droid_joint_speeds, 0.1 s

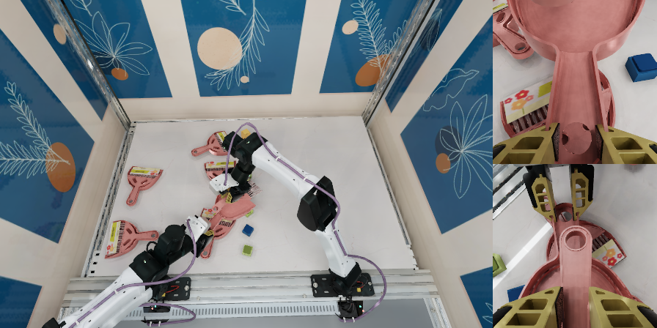R joints 44 128 126 -84 -38 -85, 254 76 161, -39 48 -78, 76 64 2, 17. L joints -40 25 7 -14 2 3, 177 146 74, 62 -58 -53, -69 -72 -1, 23. Camera -140 6 974, 55 0 -84, -2 -100 -1

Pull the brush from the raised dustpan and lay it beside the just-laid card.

[-0.08, -0.05, -0.03, 0.02, 0.01, 0.04, 1.00, 0.00, 0.00, 0.00, 0.00, 0.00, 0.00, 1.00]
